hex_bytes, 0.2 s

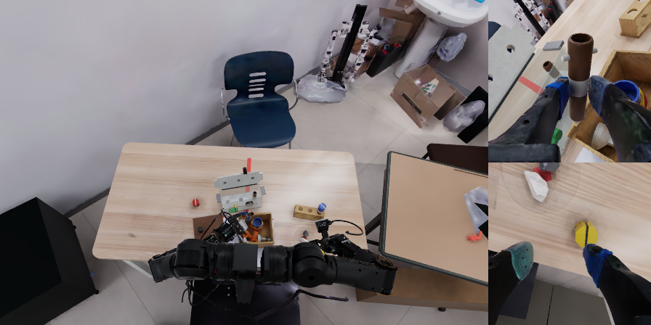R 314 1231 321, -10 97 23, 97 4 25, 44. L 23 1177 434, 70 21 68, 55 45 -70, 17. Camera 1324, 1 86 50, 100 -1 0

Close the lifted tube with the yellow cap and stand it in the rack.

78788F8467DE7A280A843800800800800800800F98
